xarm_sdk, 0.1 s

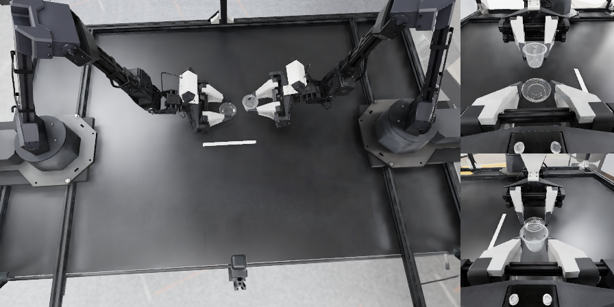R 98 -70 40, 1 97 -25, 100 -1 0, 33. L 96 3 24, 1 -95 -30, -100 -1 1, 47. Camera -309 15 773, 34 -2 -94, -6 -100 0
right.set_servo_cartesian([98.5, -69.6, 40.4, -179.6, -75.8, 89.1])
right.set_gripper_position(428)
left.set_servo_cartesian([96.0, 3.2, 24.2, 177.9, -72.5, -87.1])
left.set_gripper_position(601)

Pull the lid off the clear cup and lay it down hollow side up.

right.set_servo_cartesian([98.5, -69.6, 40.4, -179.8, -75.7, 89.2])
right.set_gripper_position(391)
left.set_servo_cartesian([95.9, 3.5, 21.9, 178.5, -72.5, -87.8])
left.set_gripper_position(576)
